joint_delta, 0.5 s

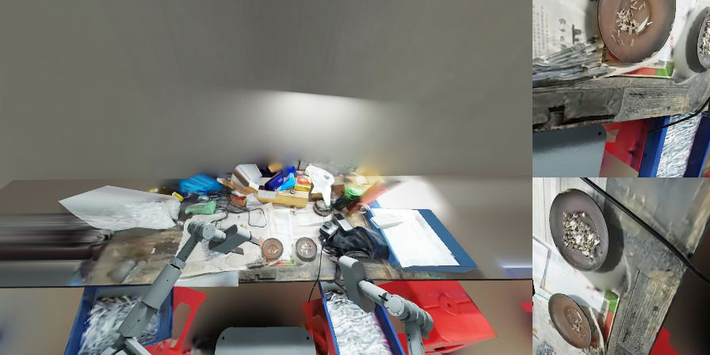R joints 94 -101 -72 -103 17 59 47, 429 -297 147, 55 15 -82, -79 -22 -57, 88. L joints -111 -101 114 -88 -19 75 -37, 529 77 147, 14 -56 -82, 21 -79 57, 88. Base. Camera 168 0 970, 70 0 -71, 0 -100 0

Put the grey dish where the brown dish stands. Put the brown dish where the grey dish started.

B526499500
